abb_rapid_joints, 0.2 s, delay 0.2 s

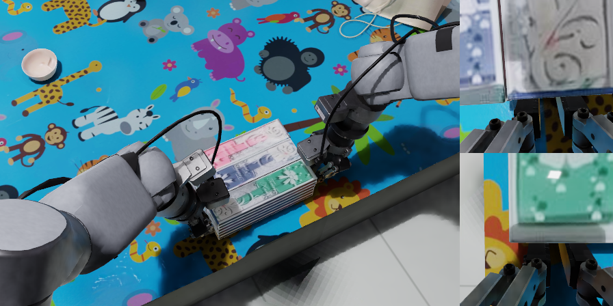R joints 4 59 -88 54 38 -4 -40, 492 -172 13, 0 30 -95, 100 0 0, 15. L joints -7 -74 94 -55 -50 12 32, 494 47 14, 0 -30 -95, -100 -1 0, 14. Camera 100 200 1015, 45 -23 -86, -45 -89 0
T_ROB_R: MoveAbsJ [4.0,58.7,-88.0,54.3,38.0,-4.3,-40.1], vmax, fine, tool0;
T_ROB_R: g_MoveTo 14.5;
T_ROB_L: MoveAbsJ [-6.6,-73.6,94.4,-54.9,-49.5,12.5,32.3], vmax, fine, tool0;
T_ROB_L: g_MoveTo 14.0;

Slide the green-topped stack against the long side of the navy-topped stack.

T_ROB_R: MoveAbsJ [8.2,53.3,-88.2,60.6,37.4,-5.0,-41.8], vmax, fine, tool0;
T_ROB_R: g_MoveTo 14.4;
T_ROB_L: MoveAbsJ [-11.3,-67.9,94.5,-63.2,-49.3,14.0,32.5], vmax, fine, tool0;
